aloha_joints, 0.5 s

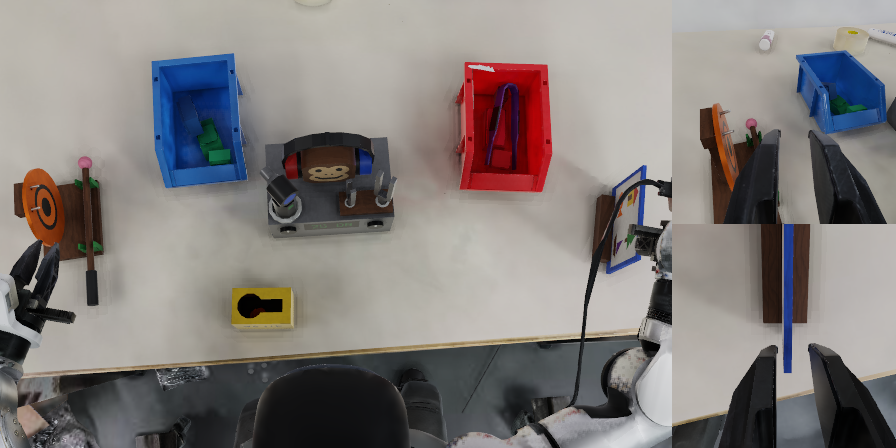R joints -74 -82 41 42 33 83 53, 267 -395 122, 27 -5 -96, -20 -98 -1, 16. L joints 18 55 57 -17 -59 38 -31, 261 332 186, 95 -18 -25, -18 -98 2, 16. Camera 89 -1 922, 26 0 -97, -2 -100 0
[0.315, 0.956, 0.999, -0.296, -1.025, 0.670, -0.538, 0.20, -1.289, -1.429, 0.724, 0.730, 0.583, 1.445, 0.920, 0.20]

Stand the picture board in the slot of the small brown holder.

[0.315, 0.956, 0.999, -0.296, -1.025, 0.670, -0.538, 0.21, -1.381, -1.482, 0.830, 0.674, 0.524, 1.503, 1.038, 0.20]
